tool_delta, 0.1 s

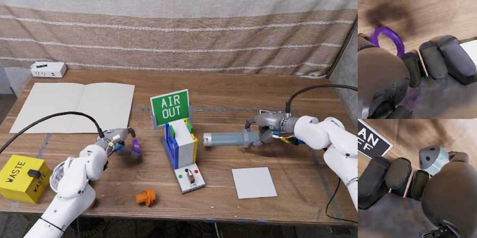R 279 759 581, -34 94 -2, 0 -2 -100, 46, tips -17 -140 238, -16 -193 238, 4 -138 136, 28 -137 128, 36 -151 114. L -154 788 554, 31 95 10, -35 1 94, 82, tips -66 123 223, -66 217 222, -24 140 124, -1 144 121, 16 150 113. Camera 824, 1 75 66, 100 -1 0

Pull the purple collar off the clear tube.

R508504511501499504454t500500500i500500500 L500500500500500500503t500500500i500500500l500500500
